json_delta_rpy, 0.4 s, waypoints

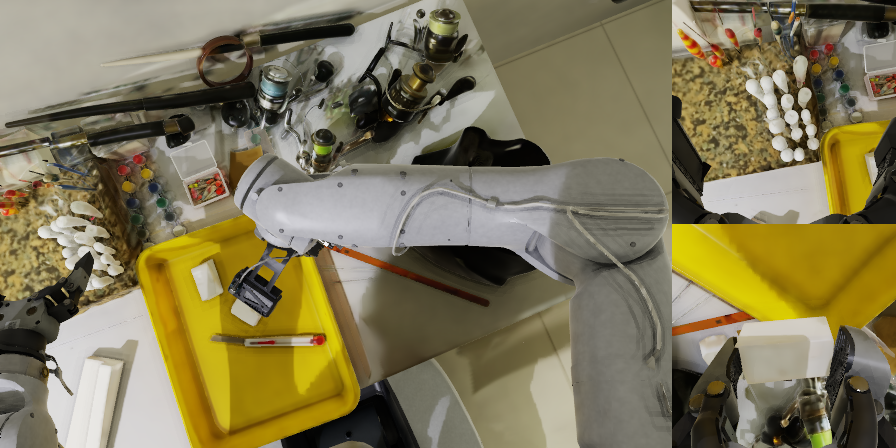R 379 -69 100, -7 10 -99, 83 55 0, 64. L 460 242 231, 81 -14 -58, -17 -99 0, 121. Camera 298 -105 907, 9 -5 -99, -39 -92 1

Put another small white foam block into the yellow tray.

{"right": {"position": {"x": -7.3, "y": 63.0, "z": -37.7}, "rotation": {"roll": -0.7, "pitch": -0.7, "yaw": 28.0}, "grip": 0.47}}
